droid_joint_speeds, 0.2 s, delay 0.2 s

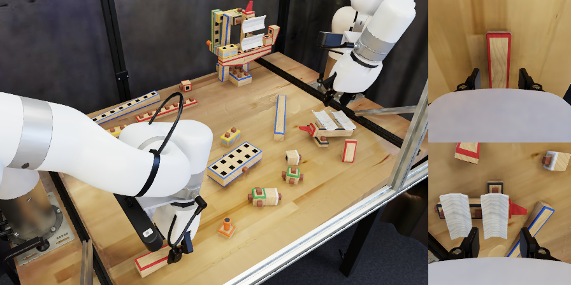R joints 16 -21 30 37 -6 63 158, -187 -275 150, 28 7 -96, 37 91 18, 50. L joints 48 -44 -90 39 -57 70 -180, -261 325 36, 0 26 -97, -100 2 0, 56. Camera -679 499 700, 63 -45 -64, -58 -82 0

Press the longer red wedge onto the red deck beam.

[0.00, 0.00, 0.00, 0.00, 0.00, 0.00, 0.00, 0.44, 0.02, 0.00, -0.04, -0.02, -0.04, -0.03, 0.02, 0.81]
